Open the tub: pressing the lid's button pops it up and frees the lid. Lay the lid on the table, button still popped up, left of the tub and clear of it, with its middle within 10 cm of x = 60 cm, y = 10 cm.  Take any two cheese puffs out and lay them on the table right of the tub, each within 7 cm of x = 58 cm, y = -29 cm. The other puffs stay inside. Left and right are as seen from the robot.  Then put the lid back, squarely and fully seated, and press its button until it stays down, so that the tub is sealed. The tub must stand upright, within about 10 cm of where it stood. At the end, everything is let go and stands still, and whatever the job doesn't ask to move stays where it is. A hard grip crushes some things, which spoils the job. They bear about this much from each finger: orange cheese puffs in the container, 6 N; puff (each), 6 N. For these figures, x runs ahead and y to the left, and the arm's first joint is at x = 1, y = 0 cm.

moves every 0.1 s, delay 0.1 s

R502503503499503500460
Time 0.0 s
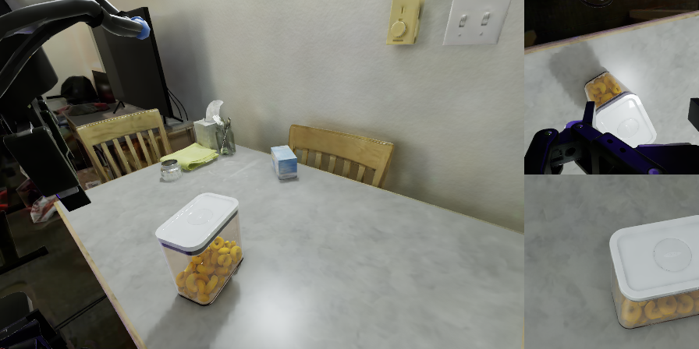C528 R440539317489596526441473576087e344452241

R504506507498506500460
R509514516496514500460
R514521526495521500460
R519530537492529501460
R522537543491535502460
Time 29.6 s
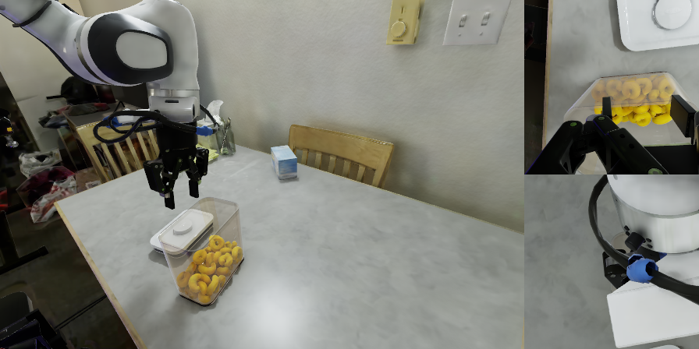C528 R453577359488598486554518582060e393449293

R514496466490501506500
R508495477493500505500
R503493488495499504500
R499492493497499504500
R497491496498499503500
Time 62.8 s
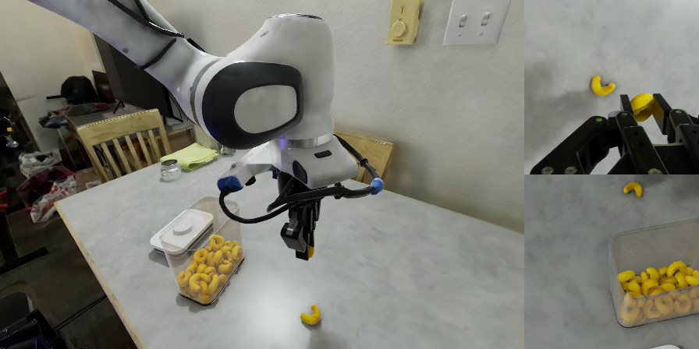C528 R513591334502600501544498590027e420464290

R527561500
R521546503e525536513
R516534503e517528512
R511523503
R507515505
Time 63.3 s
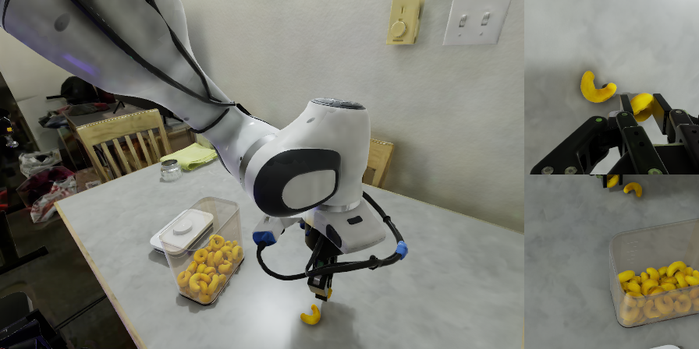C528 R521613332499600500544500590027e433479293

R505507506
R504502505
R503499504
R503498504
R502498503
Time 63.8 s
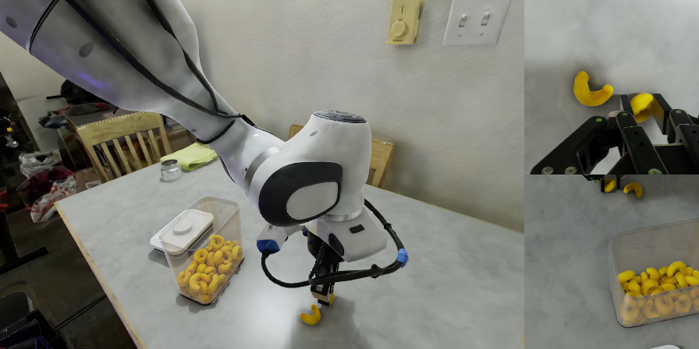C528 R522616332499600500544500590027e434482294

R501498503
R500499502
hold
hold
hold
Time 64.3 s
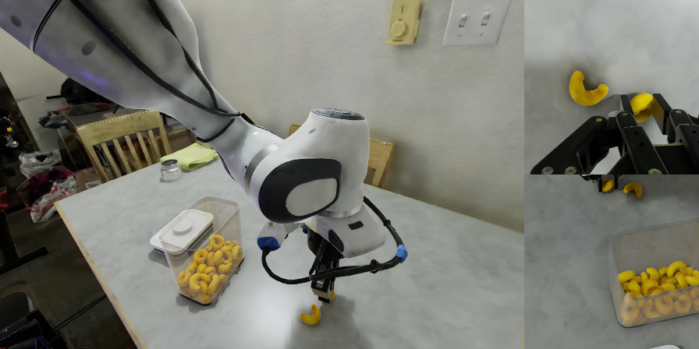C528 R522616333500600500543500590027e434482295

hold
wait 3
R498494501500500500514
R497488502500500500514
R493469504500500500512
R488451507
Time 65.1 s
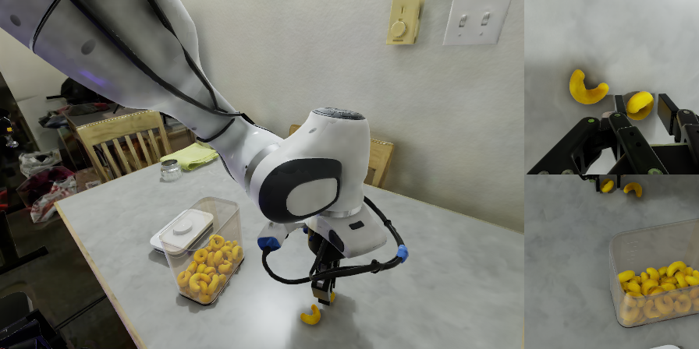C528 R522615333500600500543500590039e433481295

R476431511
R462419513
R446418518499501503500
R434421521498502503500
R421435524498502503500
